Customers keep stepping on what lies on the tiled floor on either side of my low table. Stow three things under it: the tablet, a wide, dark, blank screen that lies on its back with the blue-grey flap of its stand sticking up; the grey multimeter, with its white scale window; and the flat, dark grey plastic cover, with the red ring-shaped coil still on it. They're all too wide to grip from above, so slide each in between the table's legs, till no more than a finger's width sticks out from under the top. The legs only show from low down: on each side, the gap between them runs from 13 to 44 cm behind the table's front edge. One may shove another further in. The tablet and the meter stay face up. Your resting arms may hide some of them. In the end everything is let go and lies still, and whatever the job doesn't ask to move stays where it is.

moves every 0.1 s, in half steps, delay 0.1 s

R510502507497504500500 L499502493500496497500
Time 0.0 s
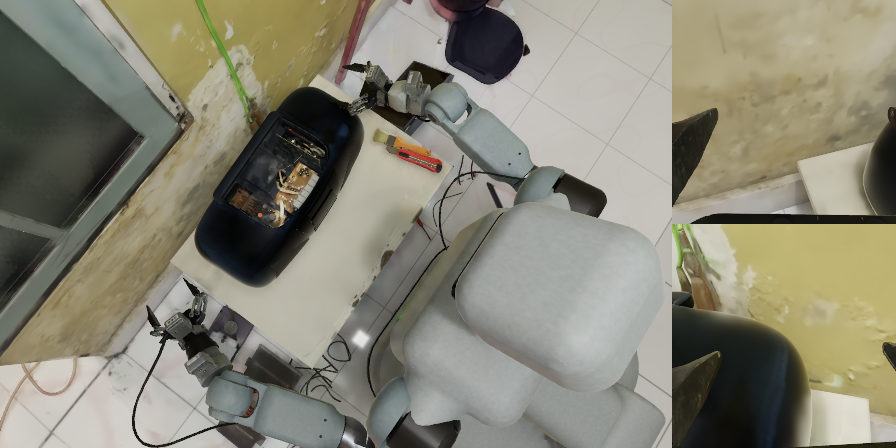C580 R497769395410529533535500594102e630754307 L398765261439527574578503563102e528759174

R521502516496508498500 L496502484502494493500
R542504529492516497500 L497502470502488487500
R554502540487520495500 L494504459502484482500
R542502529490516498500 L498502469502488487500e505492482
R543500531493516498500 L495502466502486487500e502492479
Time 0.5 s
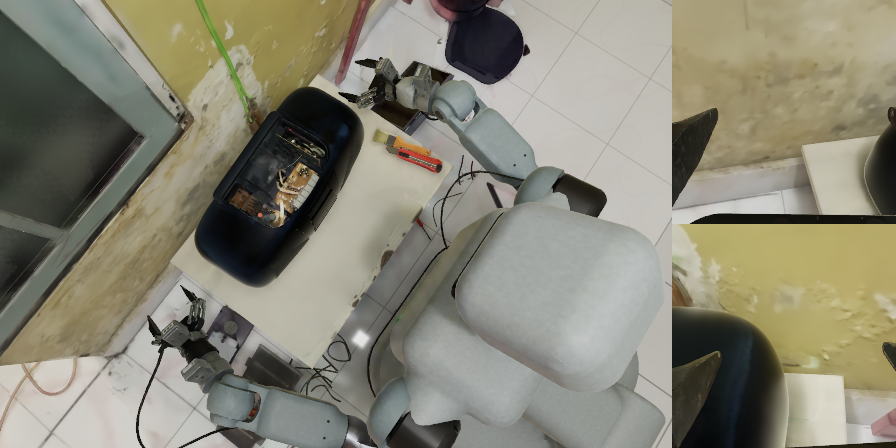C580 R505771400415534540544505590102e631754304 L397766256436532570573495569102e530759175

R553508535487520495500e512494492 L498512460499484482500
R557504543487522495500e513492499 L495506460500484483500
R555506541489520497500 L494506462503484483500
R558510541487520495500 L493508460502482482500e497496489
R557512540487522495500 L494508462503482483500e485470432
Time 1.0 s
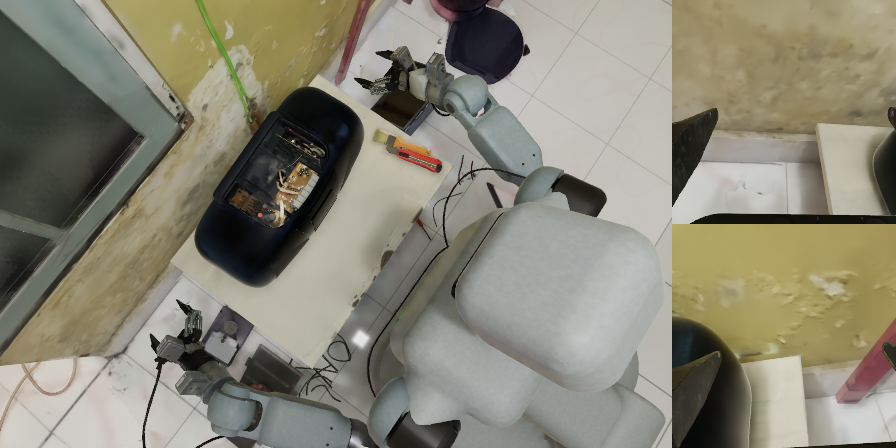C580 R519773411425542551560513579102e633753302 L395769245432542560559483579102e531758173

R554510540489522497500e511492506 L498516463500484483500
R554512540487522498500e518488513 L504530460498486480500
R558518538489520494500 L504526466499486482500e478458433
R557524537487520495500 L502528465499484482500e480464447
R557524540487522495500e512490519 L502532468499484482500
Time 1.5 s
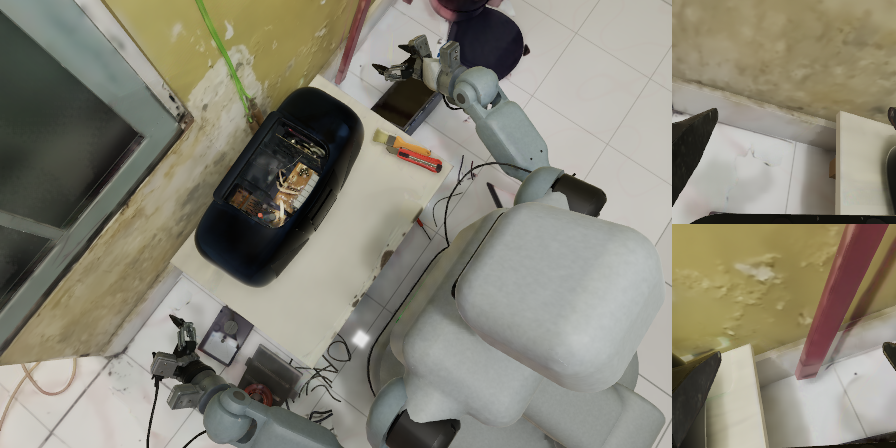C580 R533777421437550559575519564102e634753303 L394774235431553550542472587102e526749157

R554526540487522495500e530476532 L501530469499484482500
R555530538489520494500 L501530469501484480500e480478473
R556536536486520494500 L501532469501484480500e479478475
R556532536486522497500e522478532 L502536468499484482500
R556534536489522494500 L502538470500484483500
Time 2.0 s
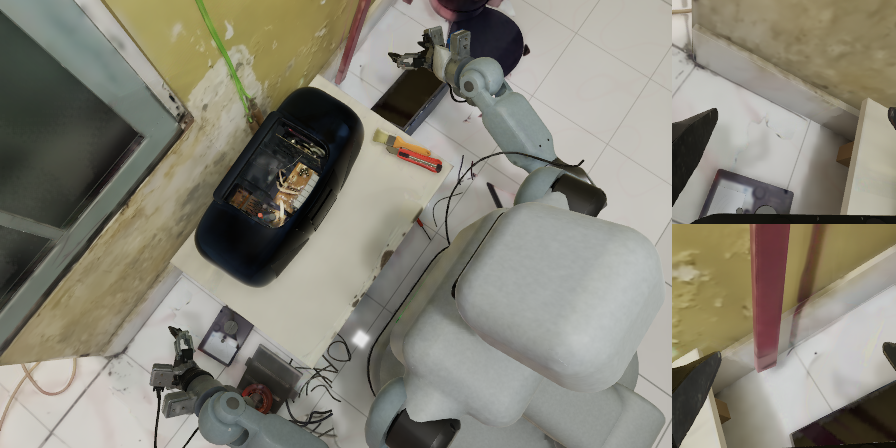C580 R547783431451559563586523545102e637750309 L395781227435564540523466591102e521745151

R556542533486522494500 L499534473503482480500e483494497
R550538533486520497500e505488528 L498534474502482482500e476488489
R553538535487520495500e506486533 L498534474500484483500
R553544533487522493500 L503540477501484480500
R549544531486522494500 L501536477502484482500e475490494
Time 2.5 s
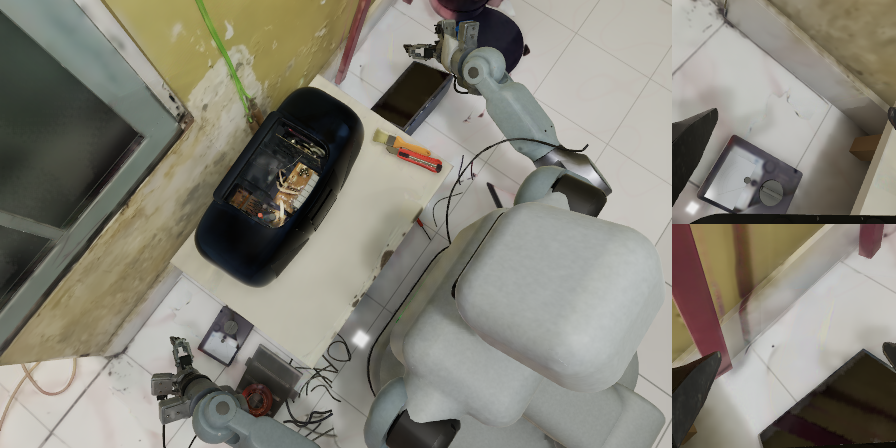C580 R561793439466569564594523525102e638747315 L395791220441574531502463593102e518744151

R544546530486520497500e495490532 L499534482502482482500e468478481
R549550528487522495500e502484537 L504542475501482480500
R552548528487522493500 L505542482502484482500
R545552524485520495500 L501540480502484482500e468484492
R545552527486522497500e490486539 L502540484502482482500e459474483
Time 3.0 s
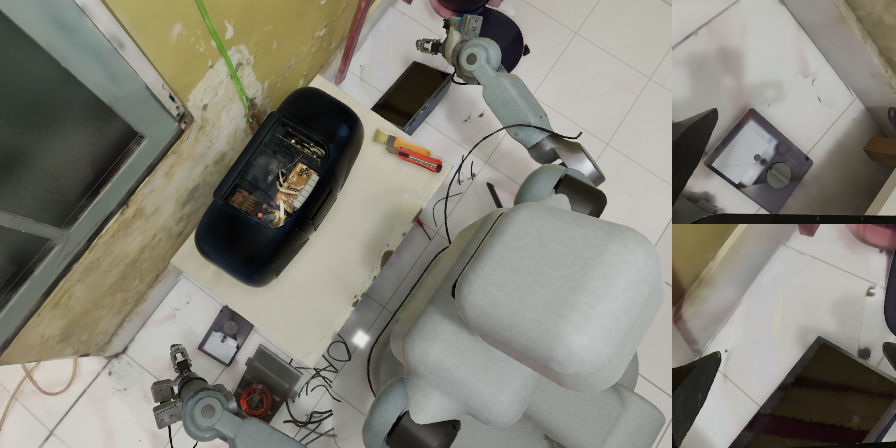C580 R572804446481577560598521504102e635746322 L396801215450583525481462590102e513743152

R545554527487522495500e499478545 L501540477499484482500
R547554524487520493500 L505542485501484480500
R545560521486522494500 L500542483501482480500e465488500
R542558521486522497500e480486543 L502542487502482482500e463482496
R539560521486522497500e483480549 L503546477499482479500
